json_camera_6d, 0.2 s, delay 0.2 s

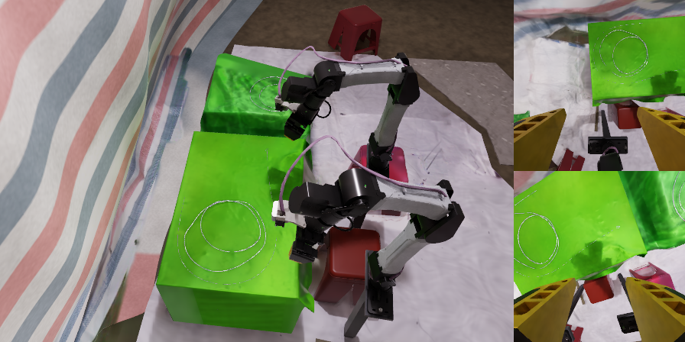R 123 -136 1327, -30 50 81, 46 -67 58, 66. L 94 157 998, -44 47 77, 15 -80 58, 94. Camera 1192, 0 -61 -80
{"right": {"position": [0.123, -0.136, 1.327], "rotation": [-0.834, -0.551, 0.033, 0.463, -0.666, 0.584], "gripper": 0.066}, "left": {"position": [0.094, 0.157, 0.998], "rotation": [-0.884, -0.367, -0.287, 0.147, -0.805, 0.575], "gripper": 0.094}}

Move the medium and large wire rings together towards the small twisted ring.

{"right": {"position": [0.097, -0.083, 1.331], "rotation": [-0.751, -0.635, 0.179, 0.619, -0.585, 0.524], "gripper": 0.060}, "left": {"position": [0.094, 0.157, 0.998], "rotation": [-0.884, -0.368, -0.287, 0.147, -0.805, 0.575], "gripper": 0.094}}
